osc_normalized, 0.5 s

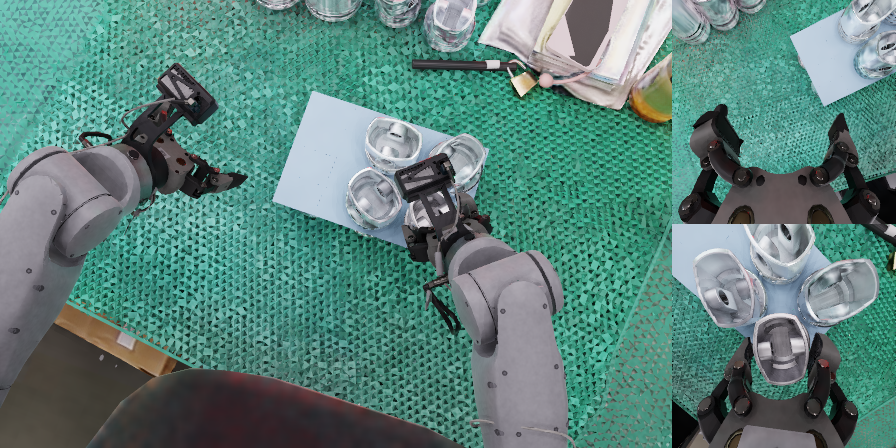R 429 -58 95, 41 36 -84, 67 -74 1, 78. L 414 255 152, 61 -28 -74, -42 -91 0, 120. Camera 203 3 1075, 18 6 -98, 34 -94 0

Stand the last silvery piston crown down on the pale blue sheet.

[0.009, 0.010, -0.075, 0.007, 0.000, 0.002, -0.52, 0.000, 0.000, 0.000, 0.000, 0.000, 0.000, -1.00]
